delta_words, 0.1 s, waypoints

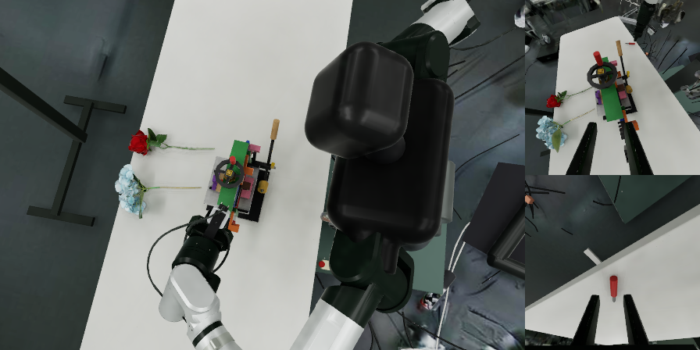R 278 1196 582, -18 97 19, -69 1 -72, 30. L -119 915 87, 20 70 69, 89 17 -43, 36. Camera 1250, 0 97 22, 100 0 0

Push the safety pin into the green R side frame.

R left 8 down 35 away 3 tipleft 1 open 1 L away 1 tipaway 1 ccw 1 open 1
